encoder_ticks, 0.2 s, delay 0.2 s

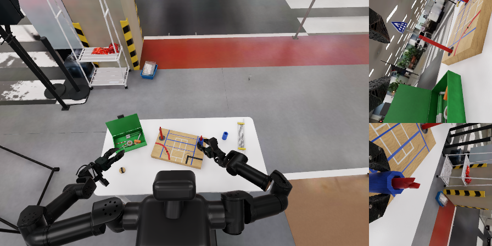R joints -35 -64 62 -114 -65 13 -18, 517 -162 121, 75 43 -50, 50 -87 1, 36. L joints -82 106 -119 -116 -89 16 25, 423 355 226, 80 -55 -25, 43 81 -41, 57. Camera -108 -42 1327, 55 -1 -84, -2 -100 -1
1650,1320,2755,747,1307,2192,1844,36,1113,3256,693,732,1035,2228,2329,57

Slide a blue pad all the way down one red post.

1682,1367,2779,833,1357,2135,1875,0,1113,3256,693,732,1035,2228,2329,58
